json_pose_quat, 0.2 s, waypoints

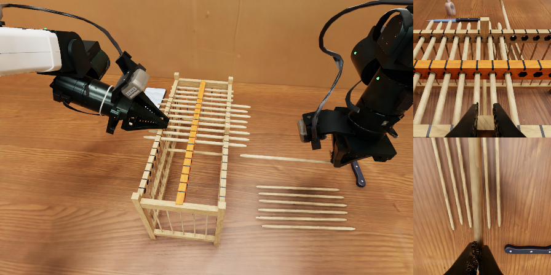R 299 -270 165, 0 -1 -100, 100 -2 0, 5. L 351 80 187, -4 -91 -41, -100 4 0, 12. Camera 23 -31 523, 66 3 -75, 7 -100 2
{"right": {"position": [0.299, -0.270, 0.165], "rotation": [0.001, 0.714, 0.701, -0.003], "gripper": 0.005}, "left": {"position": [0.351, 0.080, 0.187], "rotation": [0.391, 0.583, -0.606, 0.375], "gripper": 0.012}}

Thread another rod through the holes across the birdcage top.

{"right": {"position": [0.295, -0.254, 0.177], "rotation": [0.018, 0.725, 0.688, 0.014], "gripper": 0.000}, "left": {"position": [0.353, 0.080, 0.181], "rotation": [0.394, 0.585, -0.605, 0.368], "gripper": 0.000}}
